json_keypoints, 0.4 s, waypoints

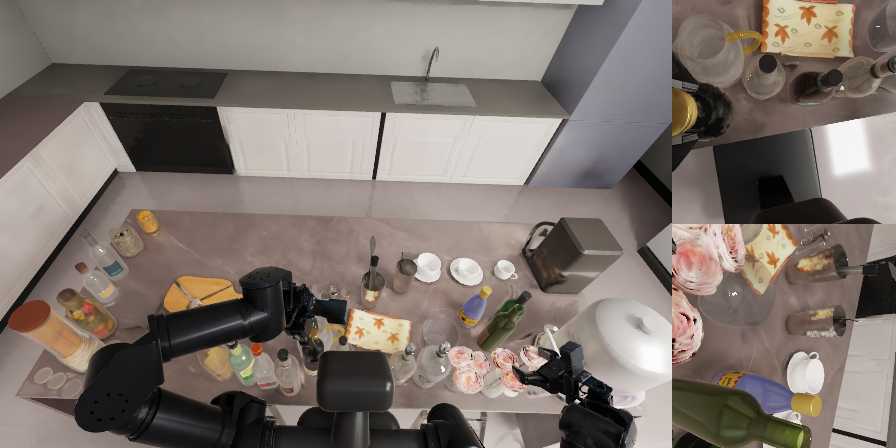R 251 -532 259, 71 41 -57, 49 -87 -3, 107. L 238 97 404, -3 -24 -97, -98 18 -1, 30. Camera -115 47 1241, 67 -1 -74, 2 -100 3
{"right": {"points": [165.5, -581.7, 327.8, 219.8, -477.2, 260.6, 281.3, -587.8, 257.3]}, "left": {"points": [241.6, 126.0, 520.9, 213.2, 101.9, 404.2, 262.1, 93.0, 404.7]}}

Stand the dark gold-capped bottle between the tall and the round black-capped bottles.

{"left": {"points": [241.8, 126.4, 416.5, 227.0, 99.0, 300.1, 246.7, 95.4, 300.2]}}
